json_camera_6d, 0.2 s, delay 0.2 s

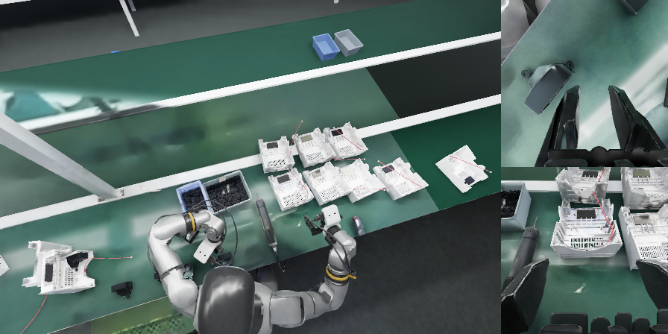R 239 169 874, -30 -41 86, 94 -29 19, 82. L -145 318 919, -16 68 71, -86 -45 23, 25. Camera 1031, 2 -42 -91
{"right": {"position": [0.239, 0.169, 0.874], "rotation": [-0.166, -0.867, -0.470, 0.938, -0.285, 0.194], "gripper": 0.082}, "left": {"position": [-0.145, 0.318, 0.919], "rotation": [-0.479, 0.573, -0.665, -0.862, -0.450, 0.234], "gripper": 0.025}}

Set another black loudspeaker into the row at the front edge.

{"right": {"position": [0.239, 0.169, 0.874], "rotation": [-0.167, -0.867, -0.470, 0.938, -0.286, 0.194], "gripper": 0.082}, "left": {"position": [-0.160, 0.315, 0.920], "rotation": [-0.702, 0.424, -0.572, -0.644, -0.720, 0.257], "gripper": 0.025}}
